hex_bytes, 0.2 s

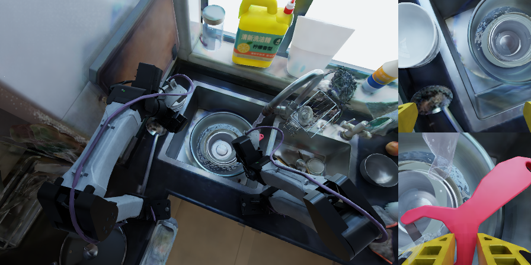R 198 790 236, 16 81 57, 99 -11 -12, 18. L -104 596 306, 28 91 30, 74 -1 -67, 94. Camera 969, -1 93 37, 100 1 0

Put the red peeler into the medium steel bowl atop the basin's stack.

79E72F8898187E3754DA980080080080080080000C
